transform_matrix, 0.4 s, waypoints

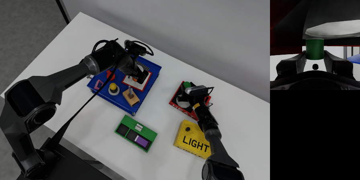R 609 -37 54, 70 63 -34, -67 74 0, 39. L 469 192 198, 34 -3 -94, 8 100 -1, 97. Camera 167 1 835, 34 20 -92, 52 -86 0
right matrix: -0.251 -0.670 0.699 0.609 -0.228 0.743 0.630 -0.037 -0.941 -0.001 -0.339 0.054; gripper: 0.039
left matrix: -0.938 0.079 0.337 0.469 0.072 0.997 -0.032 0.192 -0.338 -0.005 -0.941 0.198; gripper: 0.097

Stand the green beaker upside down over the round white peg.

right matrix: -0.252 -0.664 0.704 0.609 -0.223 0.748 0.625 -0.039 -0.942 0.000 -0.336 0.056; gripper: 0.054
left matrix: -0.940 0.054 0.337 0.476 0.049 0.999 -0.023 0.191 -0.338 -0.005 -0.941 0.179; gripper: 0.098
